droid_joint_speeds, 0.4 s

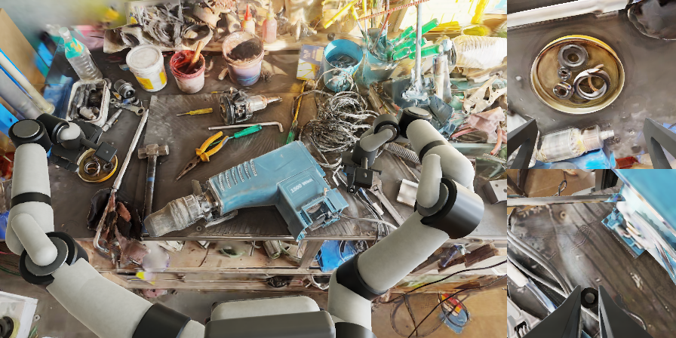R joints 23 157 21 -102 67 -83 -89, 336 -269 52, -49 18 -85, 34 94 0, 14. L joints -85 55 -71 -49 -9 -38 -78, 488 449 91, 7 16 -99, -90 43 1, 89. Camera -14 14 906, 45 -2 -89, -9 -100 -2

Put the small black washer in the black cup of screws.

[-0.39, -0.43, -0.43, 0.03, -0.38, 0.20, 0.06, 1.00, 0.00, 0.00, 0.00, 0.00, 0.00, 0.00, 0.00, 0.00]
